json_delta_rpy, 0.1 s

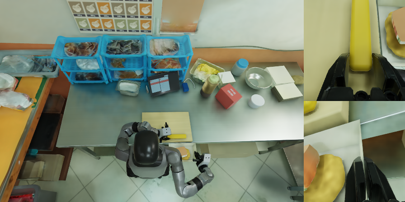R 52 -323 -2, 86 21 -48, 5 -95 -32, 2. L 144 -141 48, 4 -75 -66, -100 -4 -1, 27. Camera -166 -6 1124, 47 -1 -88, 2 -100 2

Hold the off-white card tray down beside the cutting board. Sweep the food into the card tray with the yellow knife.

{"right": {"position": {"x": -0.7, "y": -0.1, "z": 11.6}, "rotation": {"roll": -0.1, "pitch": 0.5, "yaw": 0.0}, "grip": 0.00}, "left": {"position": {"x": 6.5, "y": 11.0, "z": 3.4}, "rotation": {"roll": 0.0, "pitch": -0.1, "yaw": 0.1}, "grip": 0.00}}
